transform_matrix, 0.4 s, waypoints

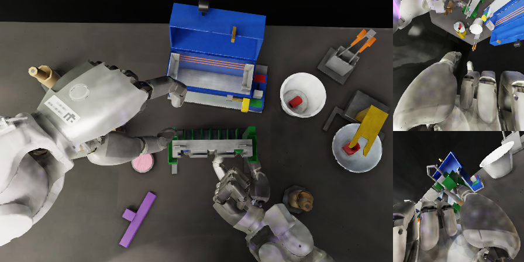R 394 -63 109, 94 4 33, 5 -100 -2, 11, tips -48 -78 195, -46 -94 195, -29 -70 100, -9 -76 95, 9 -85 85. L 399 50 389, 6 -58 -81, 96 -18 21, 28, tips -46 78 194, -44 113 193, -23 78 97, -4 79 90, 17 85 83. Camera 302 11 866, 16 1 -99, 4 -100 -1
right matrix: -0.331 0.049 0.942 0.394 -0.031 -0.999 0.041 -0.063 0.943 -0.016 0.332 0.109; gripper: 0.011; thumb: -0.048 -0.078 0.195; index: -0.046 -0.094 0.195; middle: -0.029 -0.070 0.100; ring: -0.009 -0.076 0.095; little: 0.009 -0.085 0.085
left matrix: 0.267 0.961 0.064 0.399 0.794 -0.182 -0.579 0.050 -0.545 0.206 -0.813 0.389; gripper: 0.028; thumb: -0.046 0.078 0.194; index: -0.044 0.113 0.193; middle: -0.023 0.078 0.097; ring: -0.004 0.079 0.090; little: 0.017 0.085 0.083

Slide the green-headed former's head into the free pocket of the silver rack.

right matrix: -0.331 0.046 0.942 0.397 -0.030 -0.999 0.039 -0.063 0.943 -0.016 0.332 0.109; gripper: 0.000; thumb: -0.048 -0.077 0.195
left matrix: 0.266 0.962 0.064 0.399 0.795 -0.182 -0.579 0.050 -0.545 0.205 -0.813 0.389; gripper: 0.030; thumb: -0.046 0.079 0.194; index: -0.043 0.112 0.193; ring: -0.004 0.079 0.091
